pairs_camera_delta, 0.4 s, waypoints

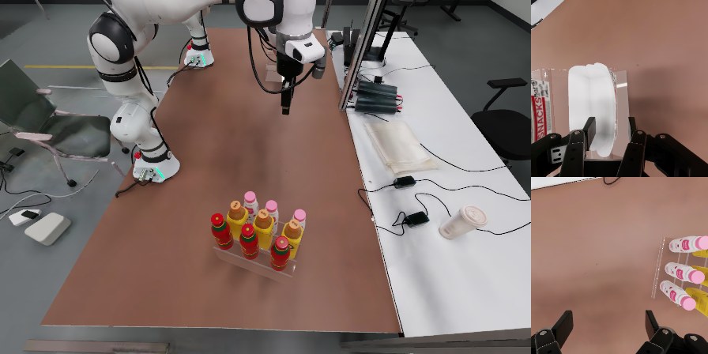R 71 -231 749, 3 60 80, -19 79 -59, 85. L 126 -712 1485, 24 8 97, -17 98 -4, 40. Camera 930, 0 -59 -80

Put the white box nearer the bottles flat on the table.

L: position x=+8 y=-3 z=-2 rotation rx=+0.9 ry=+1.7 rz=-1.6 grip=+1
